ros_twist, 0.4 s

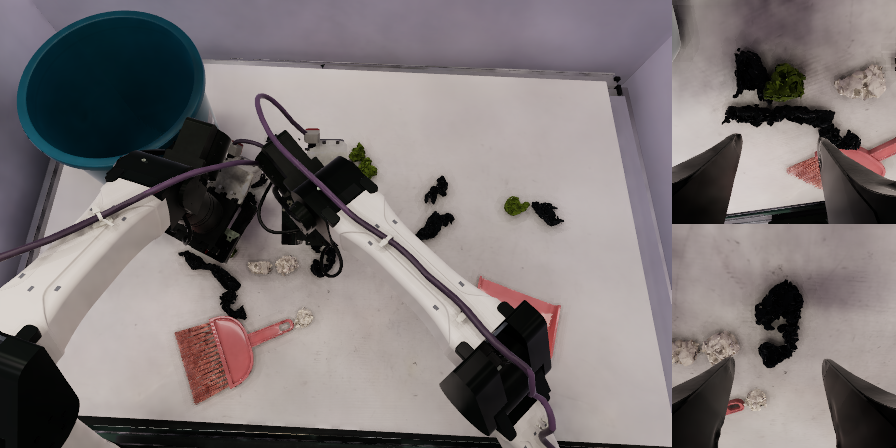R 369 29 81, 31 1 -95, 3 -100 0, 69. L 345 215 74, 13 -3 -99, -42 -91 -3, 60. Camera 147 2 763, 34 1 -94, 4 -100 1

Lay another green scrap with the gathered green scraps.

right_twist: {linear: {x: 0.020, y: -0.093, z: 0.007}, angular: {x: -0.02, y: -0.01, z: -0.30}}
right_gripper: {position: 0.060}
left_twist: {linear: {x: 0.002, y: -0.022, z: 0.001}, angular: {x: 0.02, y: 0.10, z: -0.48}}
left_gripper: {position: 0.060}
